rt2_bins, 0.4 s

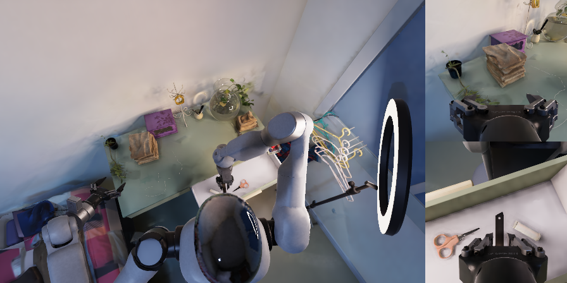R 255 -54 31, -27 0 -96, 0 100 0, 27. L 302 469 232, 77 -30 -56, -36 -93 1, 102. Camera -16 23 1170, 45 -3 -89, -9 -100 -1

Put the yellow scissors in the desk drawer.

0 127 128 142 128 128 128 179 128 128 128 128 128 128 0
